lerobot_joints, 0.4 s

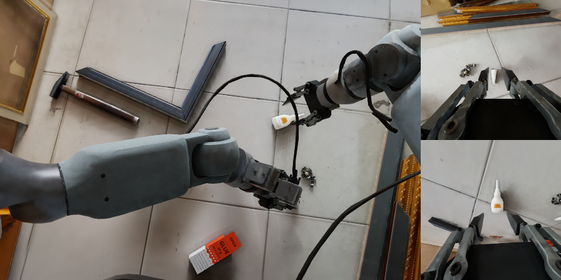R joints -24 69 -19 43 151 -23 65, 493 -151 58, -9 38 -92, -88 -46 -10, 54. L joints 30 -77 56 -60 -12 1 35, 273 -193 51, -17 -72 -67, -97 24 -1, 28. Camera 248 0 737, 20 6 -98, 17 -99 -2
{"right_j1.pos": -24.0, "right_j2.pos": 69.0, "right_j3.pos": -18.9, "right_j4.pos": 42.6, "right_j5.pos": 150.5, "right_j6.pos": -23.2, "right_j7.pos": 64.7, "right_grip.pos": 53, "left_j1.pos": 29.9, "left_j2.pos": -77.3, "left_j3.pos": 56.2, "left_j4.pos": -60.0, "left_j5.pos": -12.0, "left_j6.pos": 0.8, "left_j7.pos": 34.5, "left_grip.pos": 27}

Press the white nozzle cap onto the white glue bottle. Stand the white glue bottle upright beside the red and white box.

{"right_j1.pos": -24.9, "right_j2.pos": 69.6, "right_j3.pos": -16.1, "right_j4.pos": 42.7, "right_j5.pos": 148.4, "right_j6.pos": -23.7, "right_j7.pos": 65.6, "right_grip.pos": 54, "left_j1.pos": 29.9, "left_j2.pos": -77.3, "left_j3.pos": 56.2, "left_j4.pos": -59.9, "left_j5.pos": -12.0, "left_j6.pos": 0.7, "left_j7.pos": 34.5, "left_grip.pos": 27}
